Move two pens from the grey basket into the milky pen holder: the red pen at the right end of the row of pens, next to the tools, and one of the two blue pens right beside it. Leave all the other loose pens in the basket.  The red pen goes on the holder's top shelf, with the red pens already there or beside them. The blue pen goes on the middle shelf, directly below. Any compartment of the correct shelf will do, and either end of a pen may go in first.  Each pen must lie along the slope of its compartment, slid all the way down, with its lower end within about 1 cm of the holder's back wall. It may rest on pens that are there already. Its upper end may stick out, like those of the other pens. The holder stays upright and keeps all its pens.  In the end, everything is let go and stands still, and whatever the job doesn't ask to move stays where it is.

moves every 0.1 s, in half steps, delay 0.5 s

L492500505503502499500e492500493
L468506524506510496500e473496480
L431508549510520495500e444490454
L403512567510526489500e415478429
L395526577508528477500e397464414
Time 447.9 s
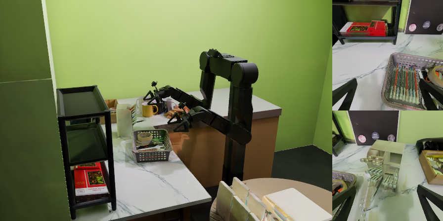C520 R468661730412535468465499594099e566687778 L508662627411536472469498595099e615687651

L396538579507530470500e388450410
L407550568500526464500e386436409
L427564542492518457500e393424410
L445568516487512455500e404416418
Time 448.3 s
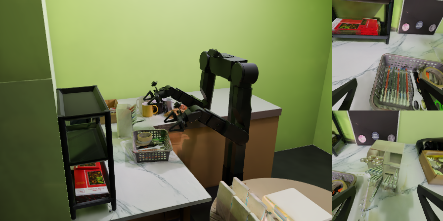C520 R468661730412535468465499594099e566687778 L500663634410540482476491597099e608686647

L462566486484504458500e419416430
L476558466484496462500e436424442
L488548457484494469500e454438456
L494530464488496481500e474460471
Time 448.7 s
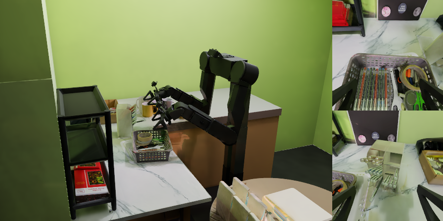C520 R468661730412535468465499594099e566687778 L481669649418558501491486599099e587676631

L499516478493498491500e492482486
L502510488
L503508492
L501506492
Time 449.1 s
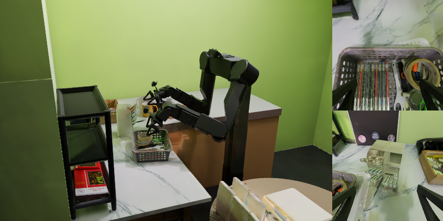C520 R468661730412535468465499594099e566687778 L474679649437577498491495599099e572662618

L503506492
L503506492
L500502494
L500502494
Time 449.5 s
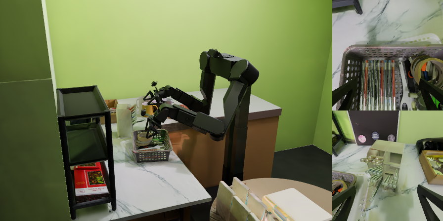C520 R468661730412535468465499594099e566687778 L473681646441581495489498599099e569658616

hold
hold
hold
hold
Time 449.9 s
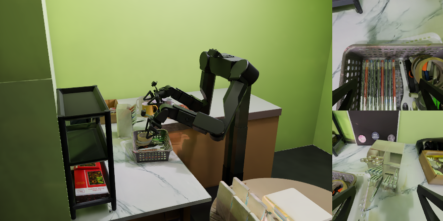C520 R468661730412535468465499594099e566687778 L474682646441581495489499599099e569658616

hold
L501518496500498500460
L503538492500498500460
L507562494501498498460
L512576496501498496460
L519588505503498492460
L515578512505500493468
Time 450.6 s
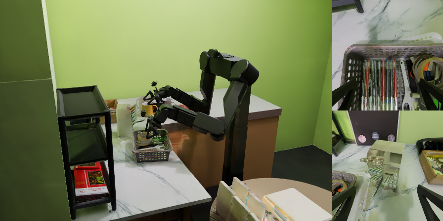C520 R468661730412535468465499594099e566687778 L473682645441581494489499599092e569658615

L510564519504500495488
L510544519
L509540527504502495500
L505536532505502498500
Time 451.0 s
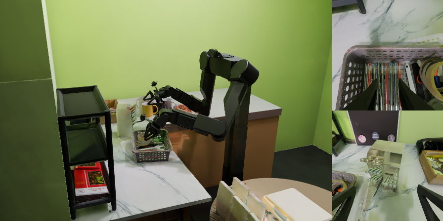C520 R468661730412535468465499594099e566687778 L472689642439579492488501599022e571659616

L506538530505502498500
L510538531506502496500
L509536529506502496500
L508534531505502498500
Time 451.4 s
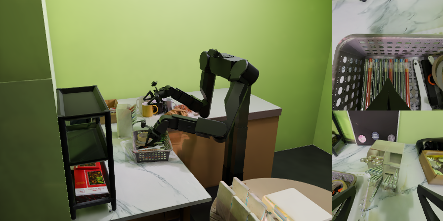C520 R468661730412535468465499594099e566687778 L473697640440580490487502599000e573661617

L508534531505502498500
L510534531506502496500
L509528529506502496500
L509520529505502498500
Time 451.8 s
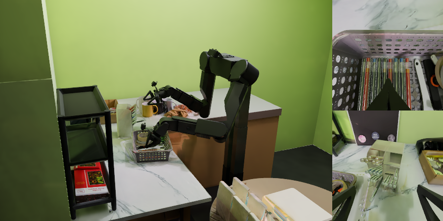C520 R468661730412535468465499594099e566687778 L473701641440580490487502599000e573662618

L508518531505502498500
L508518531505502498500
L508516531505502498500
L509516529505502498500
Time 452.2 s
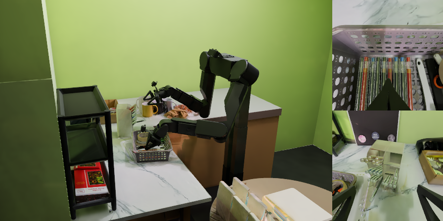C520 R468661730412535468465499594099e566687778 L473704641440580490487502599000e573663619

L507512522
L503504510
L499500504
L499500504
hold
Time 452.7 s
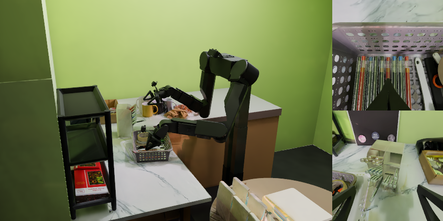C520 R468661730412535468465499594099e566687778 L473705643441580491487501599000e573664619

hold
hold
hold
L501504504
L504508508
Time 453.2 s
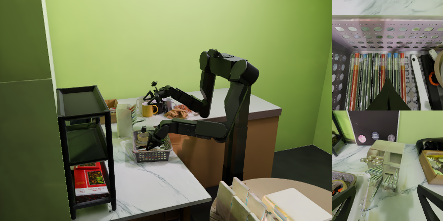C520 R468661730412535468465499594099e566687778 L474706645441581492488500599000e573665621

L504512508
L503516503
L503512499
L501510496
L503508499
L503506499
L502504501
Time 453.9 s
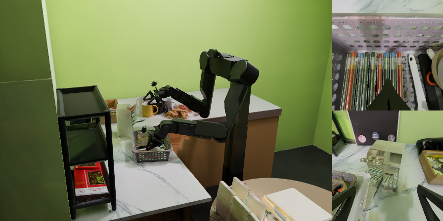C520 R468661730412535468465499594099e566687778 L474707646441580493488500599000e573665621

L502506501
L502504501
L503504499
L503504499
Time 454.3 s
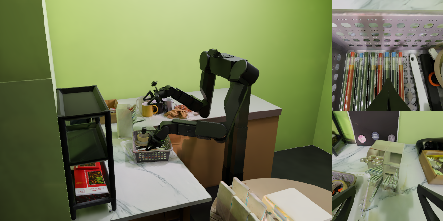C520 R468661730412535468465499594099e566687778 L474708646441580493488500599000e573665622

L503504499
L503504499
L503504499
L503504499
L503504499
L503504499
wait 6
L502502494
L502502490
L503502486
L502502482
L502502484
L502502482
L504502482
L504502482
L502502482
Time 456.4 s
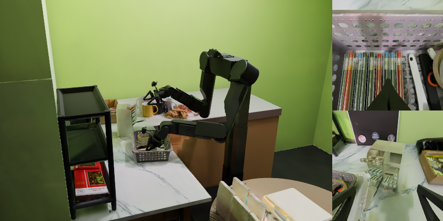C520 R468661730412535468465499594099e566687778 L474708646440580493489500599000e573665622

L504502482
L504502482
L502502482
L504502478
L505502474
L505502474
L505502474
L504500476
L505498474
L504490478
L503482480
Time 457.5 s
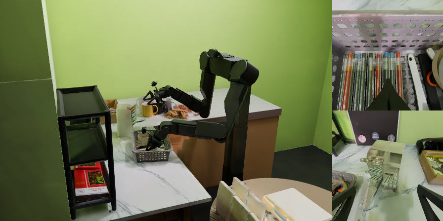C520 R468661730412535468465499594099e566687778 L473708646440580494489499599000e574665622

L502472482
L497462484
L494460483499500504517
L488458481498502506517
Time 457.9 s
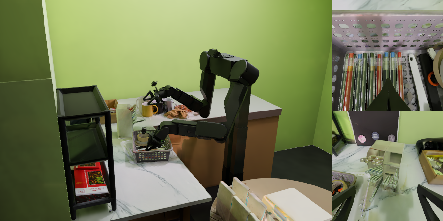C520 R468661730412535468465499594099e566687778 L474708646440580494489499599000e574665621

L485464488499502508514
L481470499499500508500
L483474506499500508500
L479476510501502509500
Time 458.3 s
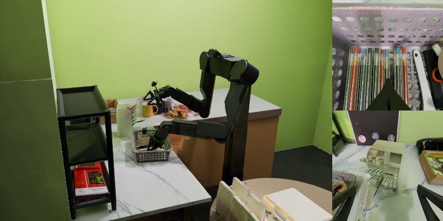C520 R468661730412535468465499594099e566687778 L476708644443582493488500599000e574665620

L481482512501502509500
L483486511500502506500
L486486514
L486484514
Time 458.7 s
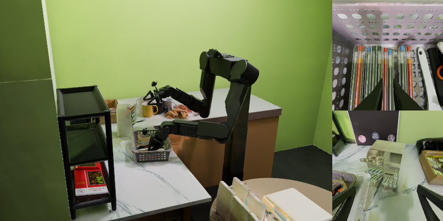C520 R468661730412535468465499594099e566687778 L477708642444583493488500599016e575664619

L486484514
L486484514
L486484514
L486484514
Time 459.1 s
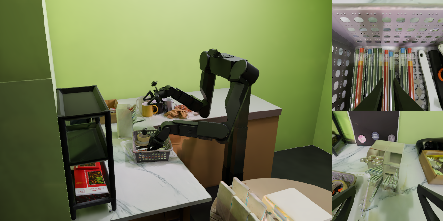C520 R468661730412535468465499594099e566687778 L476708642443582492487501599016e575665619

L487484512
L490484505
L492488499
L494490498
L496490499
L496490499
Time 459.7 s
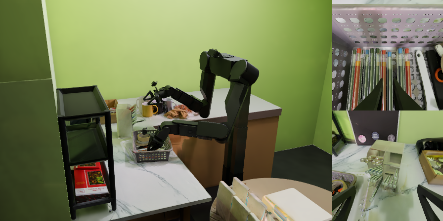C520 R468661730412535468465499594099e566687778 L476708643443582493488500599016e575665620

L496492499
L496492499
L496492499
L496494499
L498496499
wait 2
L496504499
L495508496
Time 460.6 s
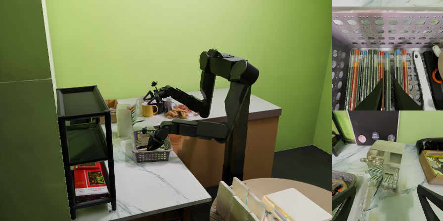C520 R468661730412535468465499594099e566687778 L475708644442581493488500599016e574665620

L496510494
L500516494
L502522494
L501520496
L503518499
L504514501
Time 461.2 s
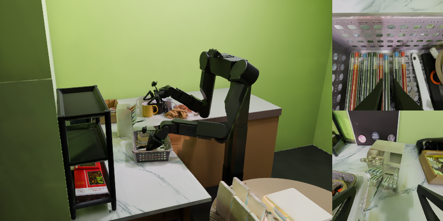C520 R468661730412535468465499594099e566687778 L474707644441580494489500599016e574665620

L503512503
L503512503
L504512501
L503510499
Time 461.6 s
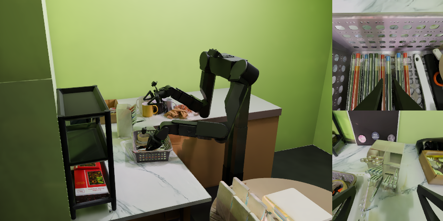C520 R468661730412535468465499594099e566687778 L474708643440580493489500599016e574664620

L503506499
L502504501
hold
hold
L502504501
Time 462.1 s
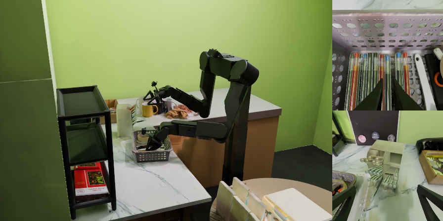C520 R468661730412535468465499594099e566687778 L474708643441581493489500599016e574665620

L502506501
R513508475494496511460 L500506500500500500484
R526516448489492519460 L500504500500500500484
R530534453493492506460 L500502500501500498493
R532542448493490506463 L502502501501500498493
R528528446491492518478 L500502500500500500493
R530538453495492507492 L502504501
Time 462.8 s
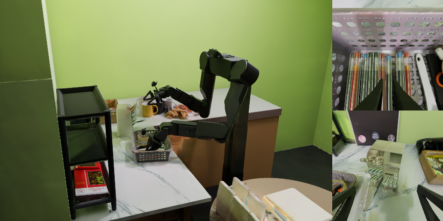C520 R468659729411532468465499594093e567687778 L474709643441581493489500599012e574665620

R530544447494492504500 L500472500
R529530445491492518500e523500502 L500444500
R528536453493492508500e514498507 L497446501
R527544456499490502500 L487424500497502508493
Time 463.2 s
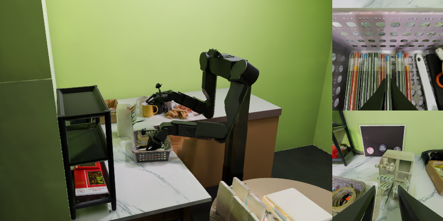C520 R472660721409516462461500592031e574688776 L473709643441581493488500599008e574665620

R519528464497494509500 L489414494496502505493
R524530458496492511500 L486398493495502509493
R521536465497494503500 L488420487494502511493
R527536455495492507500 L485428495494492511493
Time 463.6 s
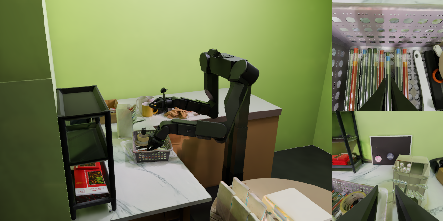C520 R477663711410502456456502590027e579688774 L475707645444583494488499599008e573664620

R534532442491490518500e499500497 L485432499495480507493
R529538449495492507500e492500504 L479438511497490509493
R528546446498490506500 L471440534498488512493
R529532445493490519500 L477450528496472511493
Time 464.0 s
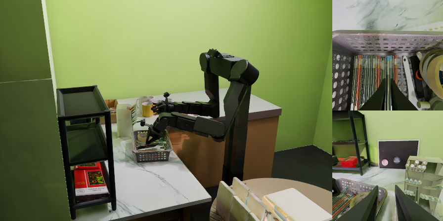C520 R480666704412493452452502588027e581688774 L473694646444583495488498599008e570661619

R522534453497492509500 L480464525499482508493
R514534445496492505500 L474468529500484506493
R509514446493494514500e465502479 L478474507496474505493
R507518441496492511500e458502480 L475474510494478504493e455474524
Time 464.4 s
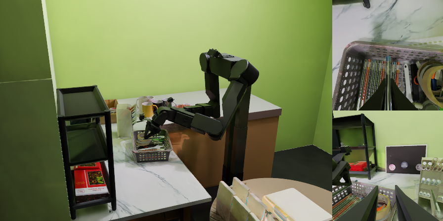C520 R485668696416480449448502585027e581688773 L472686644443581486476500597008e566660620

R505520444501492504500 L478474520496486505493e458474521
R497518463 L483478506494488504493
R496510464 L487482500496488505493
R500502466e471500485 L487486506497492503493
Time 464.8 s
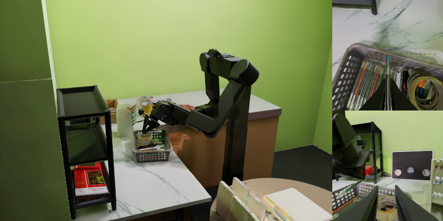C520 R489673689420470447445501583027e581689771 L469681649443579478462499593008e560660627

R498502471e468498495 L487482506497494503493
R501502473 L489482502496494505493e478476503
R496508482 L489482500496492505493e479476499
R496508482 L490484498495494502493
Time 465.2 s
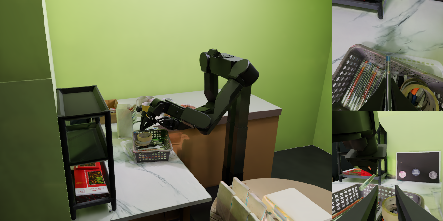C520 R490676680423466446442500582027e575689767 L466678651446578468449499586008e553656632

R497506478e472498494 L490486498495494502493
R499498480e471498498 L491486501
R502498484 L493486502
R496504499 L495486496
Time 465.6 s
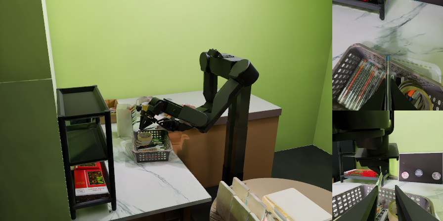C520 R490676676423465446442500582027e571689764 L465677653447577465444499583008e550654634

R497506501 L496488494
R498504499 L494488493
L496488494
L496490494
